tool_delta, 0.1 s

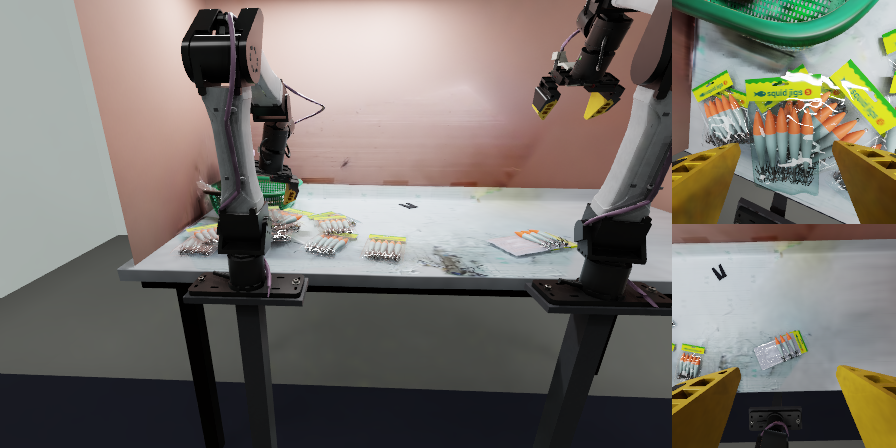R 520 12 776, 3 89 46, 100 -2 -5, 94. L -179 218 812, -23 95 21, 95 17 27, 93. Camera 329, 0 33 94, 100 0 0

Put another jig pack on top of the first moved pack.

R500500500 L492502520501497500501
